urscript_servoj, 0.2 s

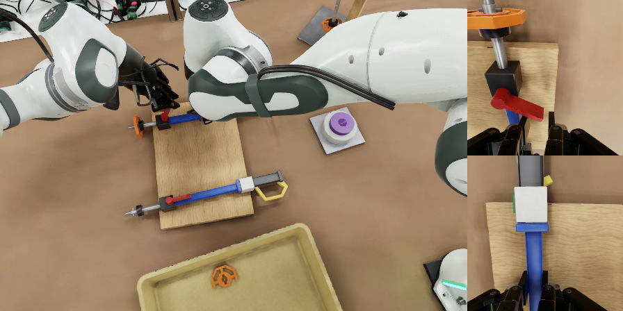R joints 36 54 7 -73 0 131 132, 570 -10 45, 0 12 -99, -100 2 1, 19. L joints -29 48 -6 -84 -28 140 -99, 614 58 71, -2 -42 -91, 100 -3 -1, 26. Camera 156 3 778, 35 -8 -93, -24 -97 0
servoj([0.6225, 0.9403, 0.1280, -1.2695, -0.0058, 2.2866, 2.2988]) # right
rq_move(201) # right
servoj([-0.5031, 0.8307, -0.1087, -1.4715, -0.4940, 2.4379, -1.7293]) # left
rq_move(180) # left

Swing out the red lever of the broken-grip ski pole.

servoj([0.6228, 0.9400, 0.1282, -1.2696, -0.0048, 2.2851, 2.2980]) # right
rq_move(255) # right
servoj([-0.5097, 0.7950, -0.0980, -1.4810, -0.4847, 2.4181, -1.7451]) # left
